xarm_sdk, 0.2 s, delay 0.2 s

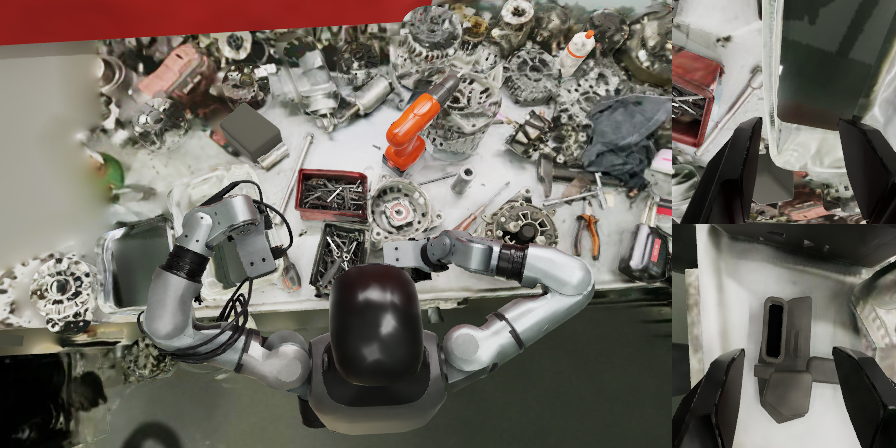R 189 -73 49, -1 45 -89, 100 0 -1, 48. L 247 210 157, 16 5 -99, -30 95 0, 44. Camera 1 59 958, 30 -1 -95, -3 -100 0
right.set_servo_cartesian([189.4, -72.8, 49.0, -179.6, -27.0, 90.0])
right.set_gripper_position(501)
left.set_servo_cartesian([247.1, 209.7, 157.0, -179.8, 9.5, -162.4])
left.set_gripper_position(455)

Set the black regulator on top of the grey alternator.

right.set_servo_cartesian([188.2, -75.3, 45.9, -179.0, -26.8, 89.2])
right.set_gripper_position(509)
left.set_gripper_position(464)
